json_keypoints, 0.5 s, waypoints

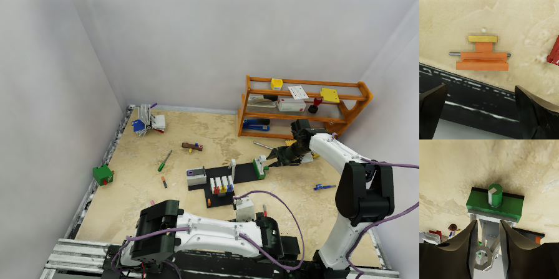R 400 -185 77, 19 23 -95, -95 -21 -24, 28. L 79 -49 92, 48 16 -87, 30 -95 0, 88. Camera -83 53 819, 62 4 -79, 8 -100 2
{"right": {"points": [377.7, -213.3, 191.3, 423.2, -180.2, 82.7, 377.7, -190.3, 71.1]}, "left": {"points": [22.0, -67.5, 196.1, 95.5, -100.2, 92.0, 62.7, 2.5, 92.4]}}

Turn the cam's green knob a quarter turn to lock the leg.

{"right": {"points": [385.6, -208.9, 178.2, 421.6, -178.1, 65.2, 374.5, -190.1, 57.7]}, "left": {"points": [22.0, -67.5, 195.8, 95.7, -100.4, 91.7, 62.7, 2.7, 92.1]}}
